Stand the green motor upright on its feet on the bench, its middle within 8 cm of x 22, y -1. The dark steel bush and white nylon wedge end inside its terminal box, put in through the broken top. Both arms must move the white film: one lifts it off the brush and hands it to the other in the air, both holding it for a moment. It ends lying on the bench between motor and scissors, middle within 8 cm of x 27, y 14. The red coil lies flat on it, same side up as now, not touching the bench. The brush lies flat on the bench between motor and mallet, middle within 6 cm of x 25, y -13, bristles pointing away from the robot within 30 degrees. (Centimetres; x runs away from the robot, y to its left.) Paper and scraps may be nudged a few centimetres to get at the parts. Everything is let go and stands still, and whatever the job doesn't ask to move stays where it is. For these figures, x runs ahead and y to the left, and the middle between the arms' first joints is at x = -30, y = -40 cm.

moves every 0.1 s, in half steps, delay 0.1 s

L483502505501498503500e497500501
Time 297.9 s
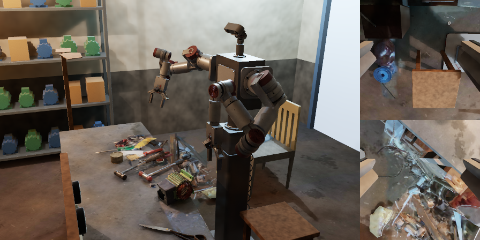C520 R457685823474596491416482551082e477640878 L539686602502600500465501594082e575638576

R497498503 L439510516510490508500e489500507
R497498503 L386518520513482516500e479502511
L344524507513476524500e470502517
L321526483507476528500e467500520
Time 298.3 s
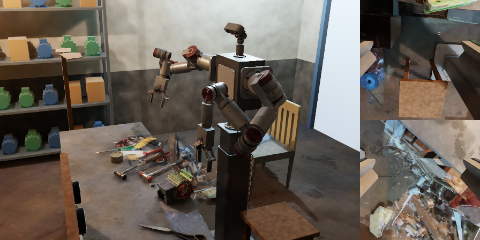C520 R457685823474596491416482551082e477640878 L523689604494600505456493589082e573638577

L318526455498476529500e465498521
L340524437492480529500e469500521
L375516435489486524500e477500517
L426508458493494512500e483498511
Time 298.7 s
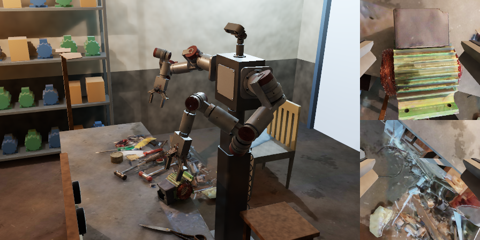C520 R457685823474596491416482551082e477640878 L488694593473596499445485582082e567638581

L471502485e492498505
L491500501
L497500503
L497500503
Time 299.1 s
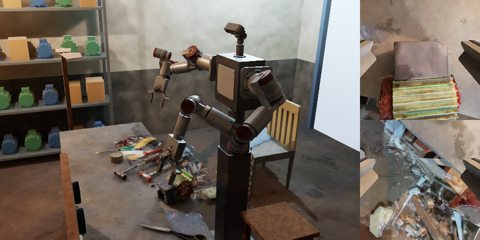C520 R457685823473596491416482551082e477640878 L482695589470595496444485581082e565638582

L497500503
L497500503
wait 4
L499508502
L499514504500498500500
L500520506
L500524506500498500500
L500526506500496500500
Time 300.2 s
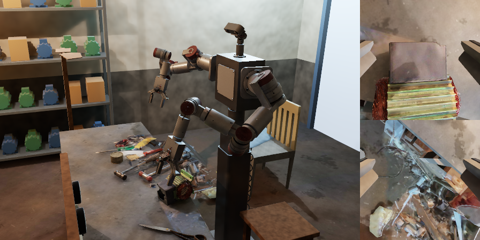C520 R457685823473596491416482551082e477640878 L481697590469595496443485581082e565640582

L500526506
L500524506
L501520504500498500500
L501518504
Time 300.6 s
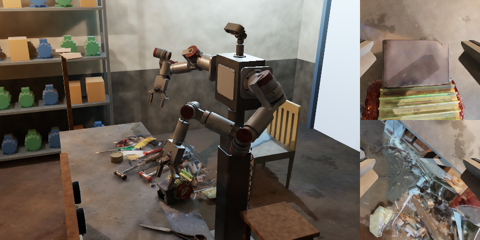C520 R457685823473596491416482551082e477640878 L481702591469595496442484580082e566642583

L501520503
L498514506
L495508509
L495506507493500495500
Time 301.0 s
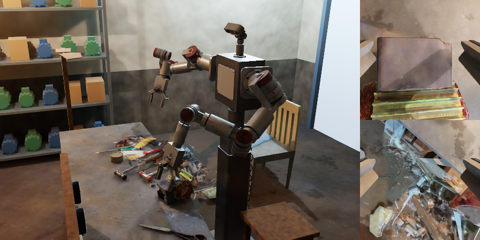C520 R457685823473596491416482551082e477640878 L481705592469595495442485580082e566643584

L499508502486500491500
L499508502486500491500
L499508502486500491500
L499510502492500493500
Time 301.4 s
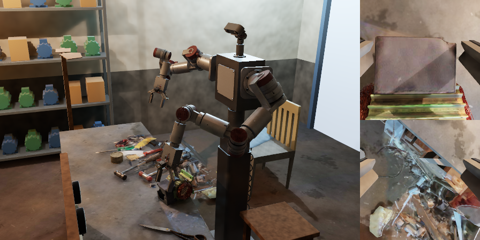C520 R457685823473596491416482551082e477640878 L481707592475596487440496580082e562643588

L499512504
L501516503
L504520501
L504522501498500499500
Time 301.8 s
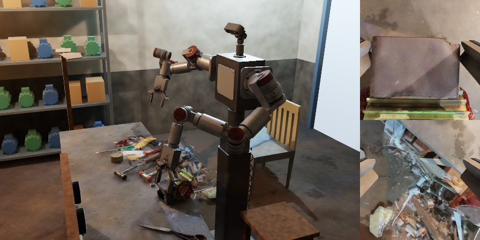C520 R457685823473596491416482551082e477640878 L481710592477596484440499580082e560643590

L504522499
L504518499499500497500
L504516499
L501508503498500499460
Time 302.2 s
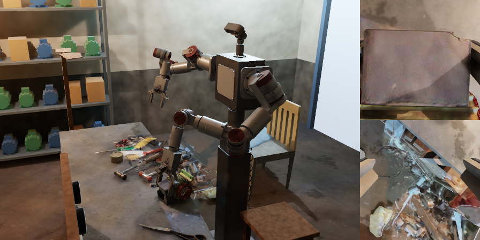C520 R457685823473596491416482551082e477640878 L481714592478596484440500580082e560644590

L502504501500500500460
L500502500500500500460
L500500500500500500460
L500500500500500500460
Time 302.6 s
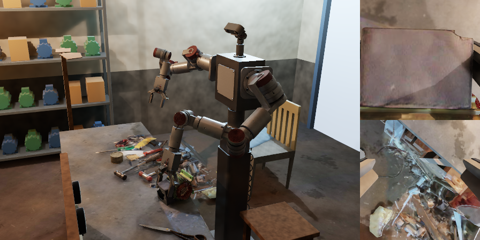C520 R457685823473596491416482551082e477640878 L481714592478596483441500580080e561645590

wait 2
L497494501499502504490
L496488501495502507490
L494484498492502510490
L490482498492502510490
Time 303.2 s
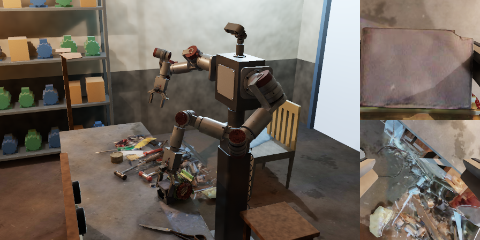C520 R457685823473596491416482551082e477640878 L481714593475595481442501581080e562645590

L484482496492504510490
L479480494491504512490
L477482494493504512490
L477484494493504512490
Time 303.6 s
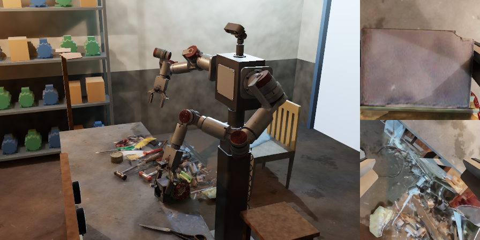C520 R457685823473596491416482551082e477640878 L478710592467592477444501583080e564646589

L477484494491504512490
L477482494491506512490
L475480493493506512490
L475482493493504512490
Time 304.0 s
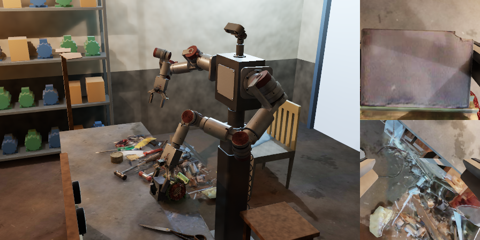C520 R457685823473596491416482551082e477640878 L473707592459587473447501585080e565647589

L477482494491504512490
L477482494491506514490
L477482494493506514490
L479482494493504514490
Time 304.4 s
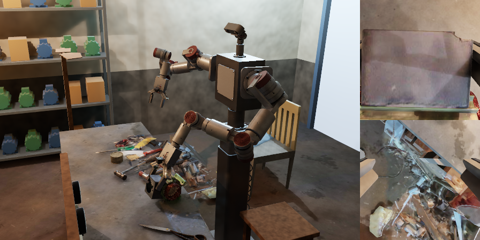C520 R457685823473596491416482551082e477640878 L468704591449581471450500587080e568648588

L479478494489506517490
L479476494489506519490
L485478494489506519490
L488478498488506521490
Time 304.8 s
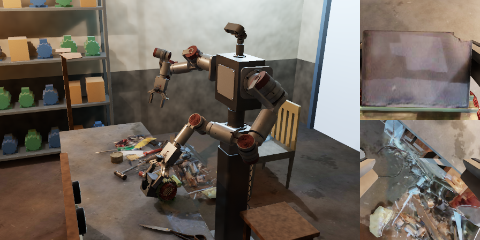C520 R457685823473596491416482551082e477640878 L464700590438572468453500588080e572650586

L496476499487504523490
L504478501487504525490
L511482504487504523490
L517484506488502521490
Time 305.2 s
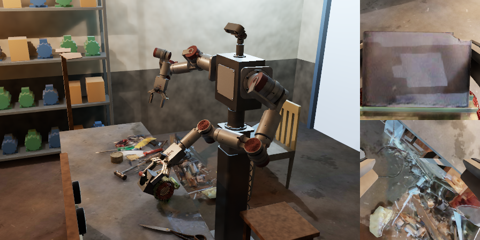C520 R457685823473596491416482551082e477640878 L463695591426556464456499590080e580653585

L515490506491502514490
L510496502493502506490
L506496502496500505490
L506496502496500505490
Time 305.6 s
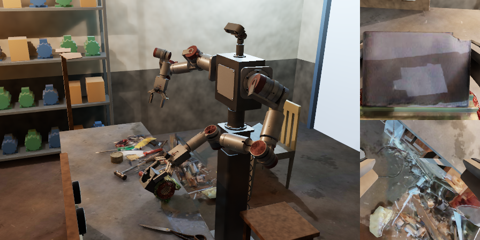C520 R457685823473596491416482551082e477640878 L465692592420547462457499590080e586656585

L504496501
L504496501497500503490
L504496501
L504496501497502503490
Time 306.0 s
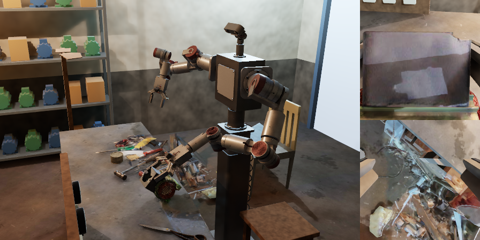C520 R457685823473596491416482551082e477640878 L466692592419544462457500590080e587657586

L502496501
L504496501499500504490
L504496501499500504490
L504498501497500503490
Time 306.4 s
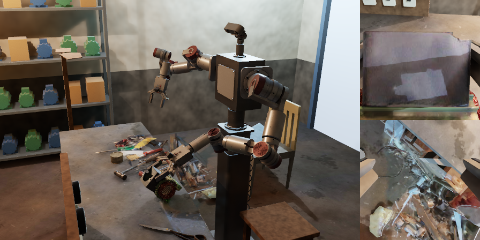C520 R457685823473596491416482551082e477640878 L467691592418542461457500590080e589657586

L504496501
L504496501499500504490
L504496501496500505490
L503496499
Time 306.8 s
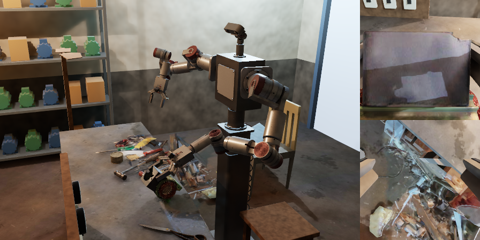C520 R457685823473596491416482551082e477640878 L468691593417539461457500590080e590658586

hold
hold
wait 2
L507496505497500508490
L514494507493500512490
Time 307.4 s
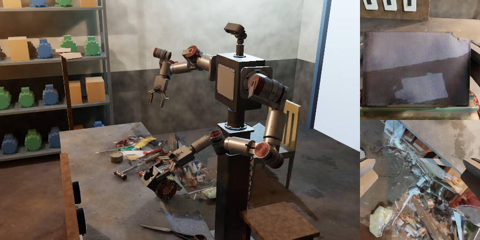C520 R457685823473596491416482551082e477640878 L468691593417538460457500590080e591658586

L520494509493502514490
L522492510492502516490
L524494511491500518490
L524496511491500518490
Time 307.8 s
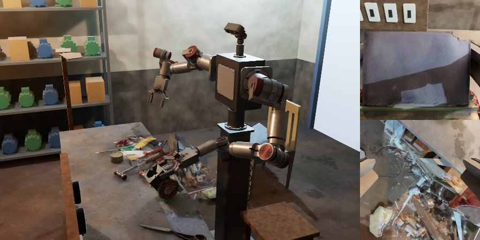C520 R457685823473596491416482551082e477640878 L472689595412525459458500591080e596660587

L524496511489500517490
L526496512491500518490
L526500512492500516490
L524500511492500516490
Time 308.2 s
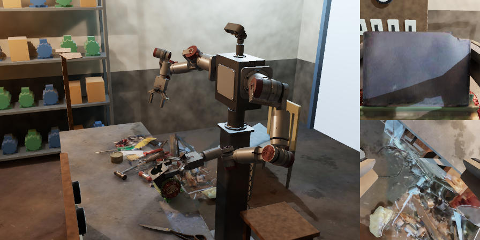C520 R457685823473596491416482551082e477640878 L477687597410510458458500591080e600663590

L524500511491500518490
L524502511491500518490
L523502513491500518490
L523502513491500518490
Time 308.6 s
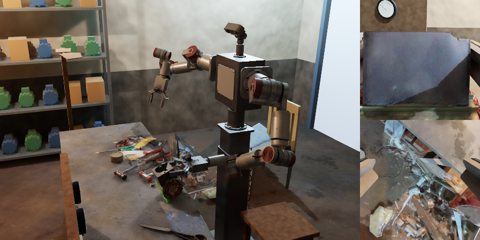C520 R457685823473596491416482551082e477640878 L482687600409494458458500591080e601665594

L523504513492500516490
L523506513492500516490
L522508510492500516490
L518508509493500514490
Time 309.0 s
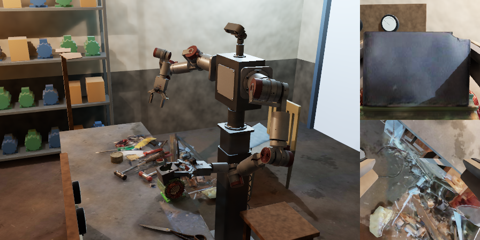C520 R457685823473596491416482551082e477640878 L487687602411480459458500591080e600669599

L512504509495500509490
L508504507498500506490
L504504501499500504514
hold
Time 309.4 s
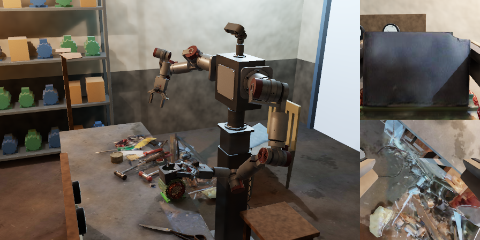C520 R457685823473596491416482551082e477640878 L489688603413473460458499591080e599671603

hold
hold
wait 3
L500494500
L500488500
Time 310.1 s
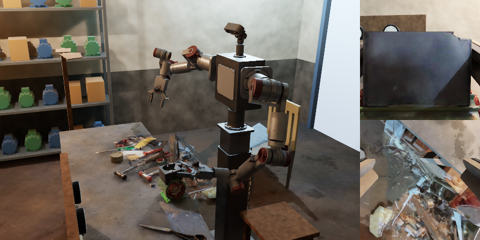C520 R457685823473596491416482551082e477640878 L489688603413472460458500591081e598671603

L500484500
L500480500
L502478501
L504476501
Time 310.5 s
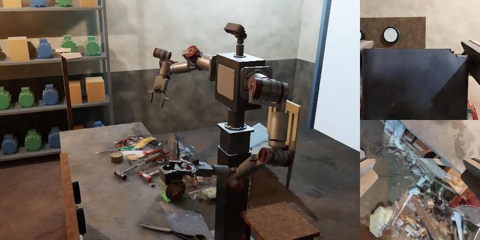C520 R457685823473596491416482551082e477640878 L489685603413472460458500591082e599670602

L506476502
L508478503
L509480503
L508478503
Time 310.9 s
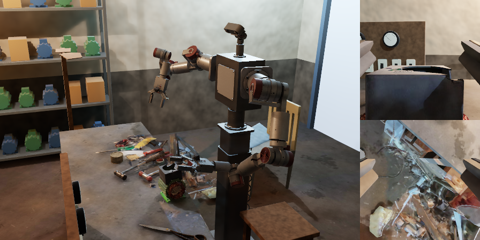C520 R457685823473596491416482551082e477640878 L490680604413472460458500591082e600669599

L508478501
L508478501
L506484502
L506488502
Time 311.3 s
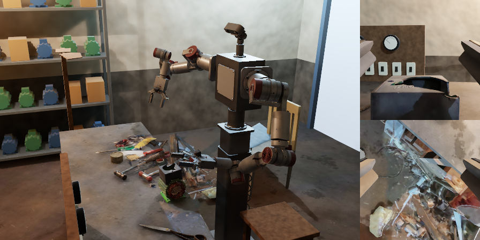C520 R457685823473596491416482551082e477640878 L492675605413472460458500591082e602668597

L504492499
hold
hold
hold
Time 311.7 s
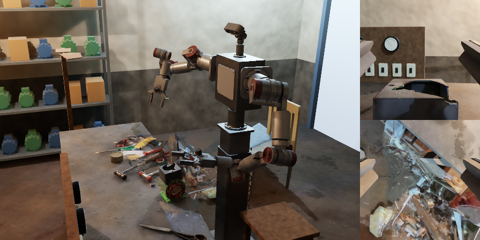C520 R457685823473596491416482551082e477641878 L492674605413472460458499591082e602667596

hold
R498500493498502499500e499502496
R490502479494506500500e498508489
R481504459487512500500e495516479
R471506438482518498500e493522468
R463508420478522496500e491528456
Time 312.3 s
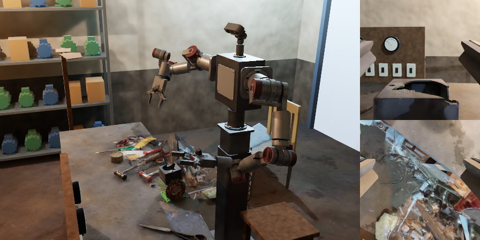C520 R454686818473595487420485558082e476643875 L492674605413472460458500591082e602667596

R457510408476526495500e492534446
R450512399474530495500e493538438
R446516391472534494500e496540430
R446524386474536495500e501542422
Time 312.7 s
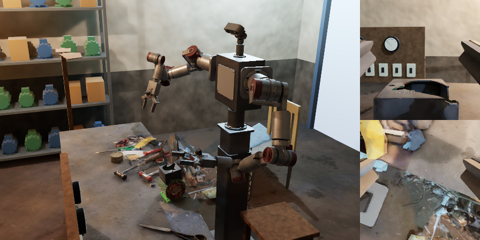C520 R444688798472593476435500576082e475650864 L492674605413472460458500591082e602667596

R446532386477538494500e504540414
R448536385479538492500e509538405
R454544387485536494500e513534400
R462550390489534496500e520530399
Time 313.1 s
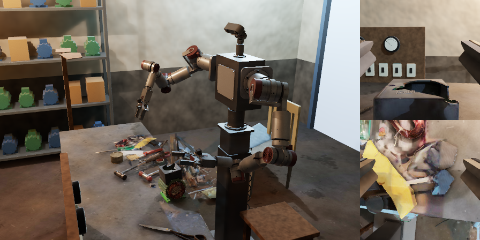C520 R431695776467590471461515591082e476658846 L492674605413472460458500591082e602667596

R468552395492534499500e527526397
R479552401495530502500e533520399
R489548402498524506500e538516401
R496544407501522509500e542510403
